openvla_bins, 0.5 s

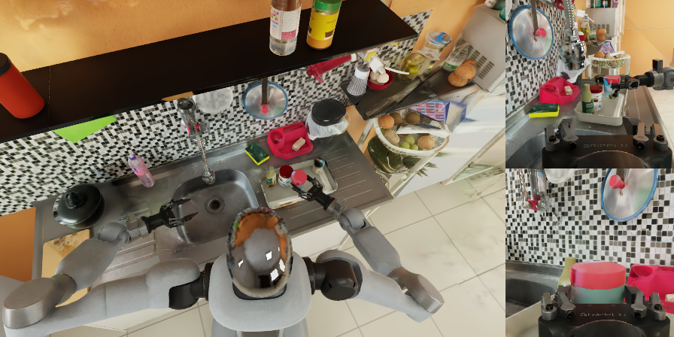R 199 47 1308, -70 -57 42, 71 -60 36, 68. L -237 149 1137, 84 -32 43, 51 72 -47, 66. Camera 1243, -2 -54 -84

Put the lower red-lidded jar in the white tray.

128 141 142 127 128 128 129 128 128 128 128 128 128 166
